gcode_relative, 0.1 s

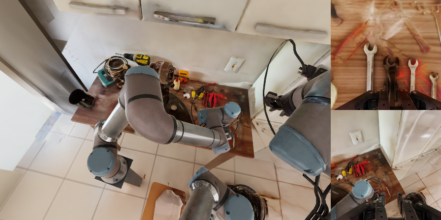R 310 -296 497, 43 -19 -88, -35 -94 3, 27. L 402 -207 15, 1 1 -100, 9 -100 -1, 15. Camera -42 -6 911, 49 15 -86, 31 -95 1

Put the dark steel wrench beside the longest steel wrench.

T1 G91 G1 X0.0 Y0.0 Z0.0 A0.0 B0.0 C0.0 S27.6
T2 G91 G1 X0.0 Y0.0 Z0.0 A0.0 B0.0 C0.0 S30.7
